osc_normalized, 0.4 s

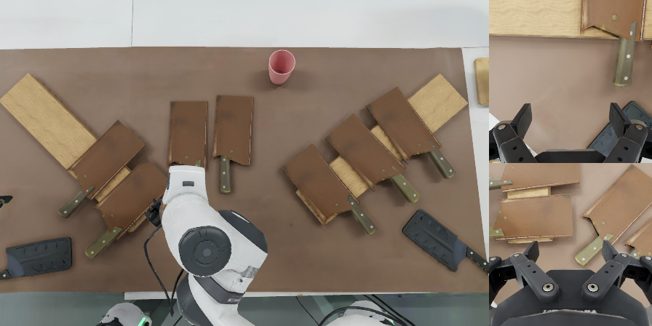R 453 179 190, 26 40 -88, 68 -72 -13, 88. L 459 621 178, 5 -6 -100, -67 -74 1, 87. Camera 436 -8 860, 12 0 -99, -1 -100 0

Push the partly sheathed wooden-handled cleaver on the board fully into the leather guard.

[0.000, 0.009, -0.008, -0.003, 0.003, 0.000, -1.00, 0.000, 0.000, 0.000, 0.000, 0.000, 0.000, -0.99]
